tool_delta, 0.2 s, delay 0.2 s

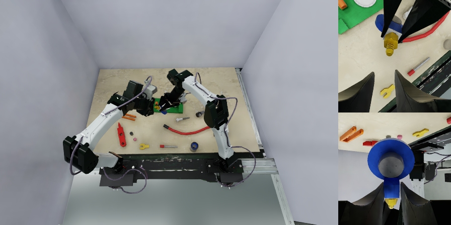R -53 798 468, -53 79 -31, 51 1 -86, 22. L -109 766 427, 50 77 38, 77 -20 -61, 31. Camera 966, -1 88 48, 100 1 0

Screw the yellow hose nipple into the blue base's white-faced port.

R511500502500506500487 L516505484499503452501
